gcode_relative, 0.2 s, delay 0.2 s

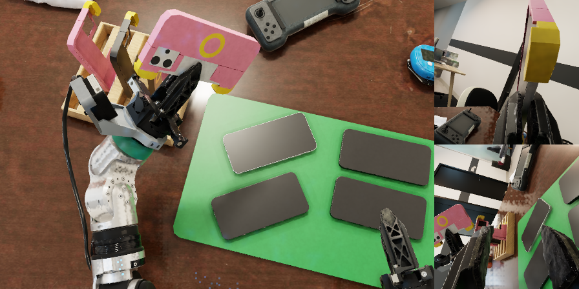R 250 -175 134, 92 37 -10, 0 -28 -96, 46. L 364 109 232, 68 -51 53, -71 -64 29, 7. Camera 120 25 705, 31 7 -95, 22 -98 0

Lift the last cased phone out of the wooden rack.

T1 G91 G1 X4.2 Y27.3 Z27.9 A-1.4 B-7.8 C6.9 S46.5
T2 G91 G1 X-8.1 Y-14.0 Z3.1 A-5.5 B6.0 C-10.0 S0.0
